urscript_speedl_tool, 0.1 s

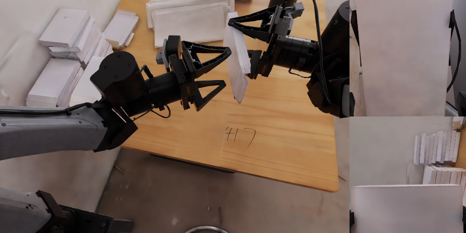R 89 321 336, -92 0 40, 2 100 5, 86. L 55 326 263, 95 -4 30, -2 -100 -5, 98. Camera 546, -9 88 46, 100 10 0

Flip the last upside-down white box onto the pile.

speedl(in_tool([0.000, 0.000, 0.000, 0.00, 0.00, 0.00]), a=5) # right
rq_move(39) # right
speedl(in_tool([-0.005, 0.003, 0.033, 0.00, 0.00, 0.00]), a=5) # left
rq_move(0) # left
